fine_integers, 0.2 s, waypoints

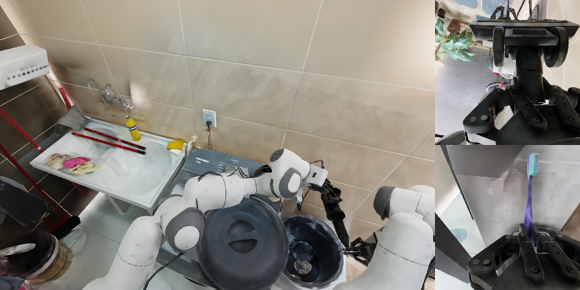R 293 -553 -117, 15 86 -49, 98 -17 -1, 13. L 398 -415 243, -17 -80 -57, 98 -11 -13, 40. Camera -69 58 1034, 70 3 -71, 1 -100 -3
29280,-55280,-11660,-17395,-14513,-10018,1331,39842,-41513,24261,17338,16632,-10302,4039

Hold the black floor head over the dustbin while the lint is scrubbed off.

29275,-55078,-11558,-17399,-14600,-10030,28,41417,-46582,17783,16923,15655,-10587,0
